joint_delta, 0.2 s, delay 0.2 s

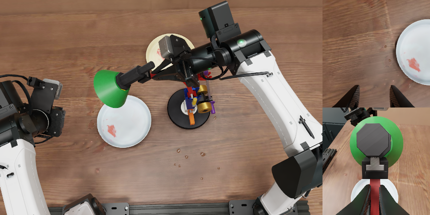R joints 23 106 102 -57 -62 -57, 323 52 316, -13 90 -41, 99 15 0, 10. L joints 25 69 64 -60 16 35, 268 326 213, 48 -8 -87, -22 -97 -3, 31. Camera 36 40 917, 32 1 -95, -2 -100 -1

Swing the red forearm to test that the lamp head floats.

R515443411682626701490 L500500500500500500501
